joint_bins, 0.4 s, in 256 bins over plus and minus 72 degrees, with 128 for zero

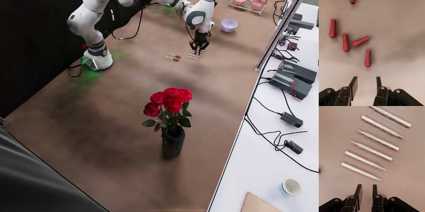R joints 11 41 28 -96 -27 131 -69, 560 -141 68, 3 -2 -100, 86 51 2, 21. L joints 44 4 -58 -153 8 156 80, 406 431 69, 0 1 -100, -98 17 0, 36. Camera 847 -1140 869, -29 48 -83, 86 51 0

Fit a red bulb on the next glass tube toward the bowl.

128 128 128 128 128 129 128 61 128 128 128 128 128 128 128 104
